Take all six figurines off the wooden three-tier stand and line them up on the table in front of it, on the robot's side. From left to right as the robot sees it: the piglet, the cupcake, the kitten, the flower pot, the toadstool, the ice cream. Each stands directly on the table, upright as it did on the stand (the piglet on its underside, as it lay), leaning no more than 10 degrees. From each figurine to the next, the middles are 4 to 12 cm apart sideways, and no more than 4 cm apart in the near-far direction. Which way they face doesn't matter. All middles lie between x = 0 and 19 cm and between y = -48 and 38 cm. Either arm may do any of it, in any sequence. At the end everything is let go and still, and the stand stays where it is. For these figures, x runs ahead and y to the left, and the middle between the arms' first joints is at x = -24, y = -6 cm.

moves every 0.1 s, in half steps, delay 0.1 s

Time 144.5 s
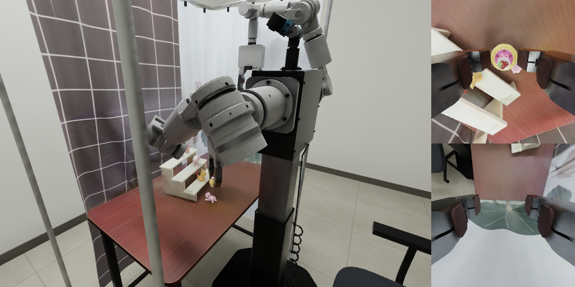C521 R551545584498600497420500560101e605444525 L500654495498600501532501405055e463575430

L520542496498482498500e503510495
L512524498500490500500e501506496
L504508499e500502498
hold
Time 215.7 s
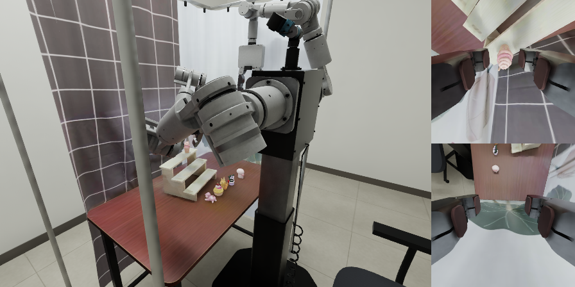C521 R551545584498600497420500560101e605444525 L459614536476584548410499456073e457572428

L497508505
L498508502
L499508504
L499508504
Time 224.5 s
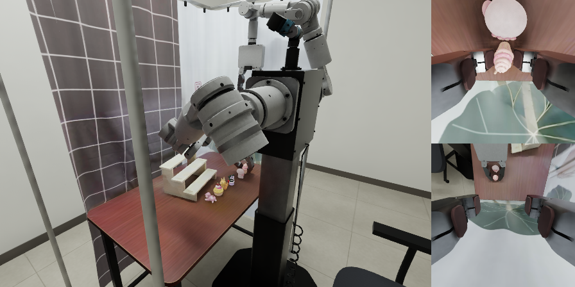C521 R551545584498600497420500560101e605444525 L548661554530585543419499559043e475577435

hold
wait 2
L500500498500502500535
L500500500500502500535
L500500500500500500509
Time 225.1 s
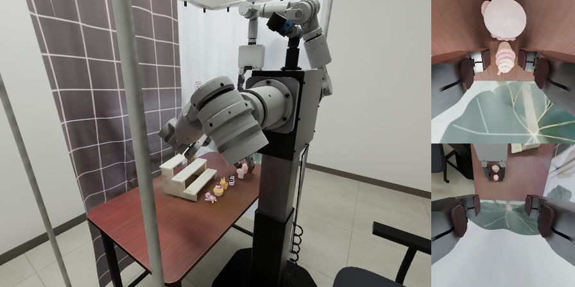C521 R551545584498600497420500560101e605444525 L547662554530585543419499559076e475577435

hold
hold
hold
L498470500
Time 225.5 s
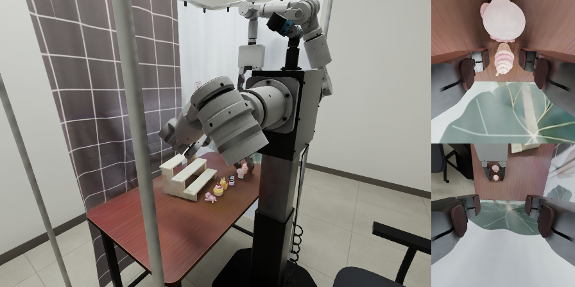C521 R551545584498600497420500560101e605444525 L547662554530585543419499559073e475576436

L500440500
L498418502
L498404502
L499414504
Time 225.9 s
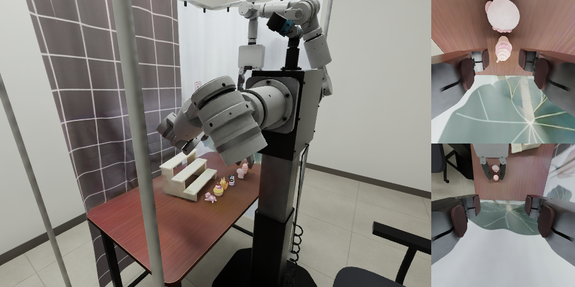C521 R551545584498600497420500560101e605444525 L546647554530586542419499559073e473571438

L499430504
L500464502
L500490502
hold
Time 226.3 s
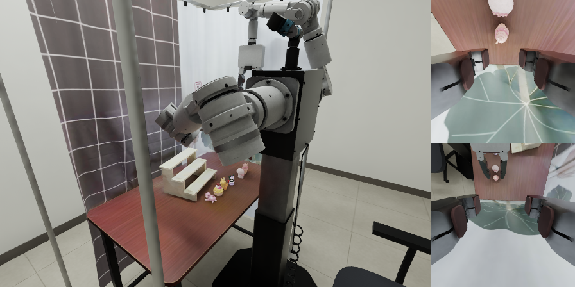C521 R551545584498600497420500560101e605444525 L546637555530585543419499559073e472566440

hold
hold
hold
hold
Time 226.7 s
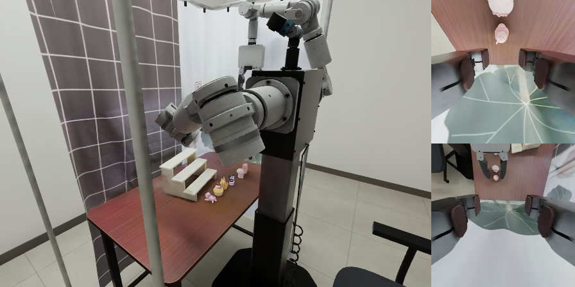C521 R551545584498600497420500560101e605444525 L546637555530585543419499559073e472566440

hold
hold
hold
hold
